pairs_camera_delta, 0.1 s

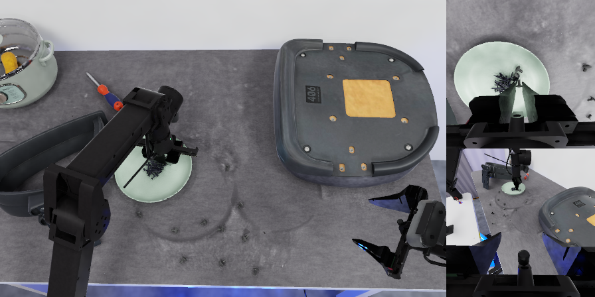R 275 140 681, -69 -8 72, 52 -75 41, 87. L -144 35 922, 3 50 86, 97 18 -14, 13. Camera 850, -2 -49 -87

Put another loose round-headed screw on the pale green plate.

R: position x=+0 y=+0 z=+0 rotation rx=+0.0 ry=+0.1 rz=+0.0 grip=+1 | L: position x=-1 y=-1 z=+0 rotation rx=+0.2 ry=+0.0 rz=+0.6 grip=-13
